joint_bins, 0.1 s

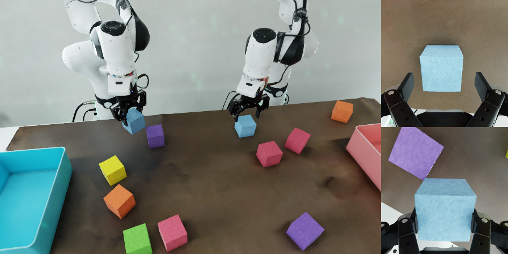R joints 19 -43 7 -167 5 126 -17, 270 -271 116, 0 0 -100, 64 -77 0, 61. L joints -18 -27 -28 -158 -15 133 -36, 282 167 80, 0 0 -100, 11 -99 0, 87. Camera 963 -139 728, -71 9 -70, 12 99 0

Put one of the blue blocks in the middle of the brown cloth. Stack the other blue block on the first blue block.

128 128 128 128 128 128 128 63 129 132 127 127 128 133 127 254
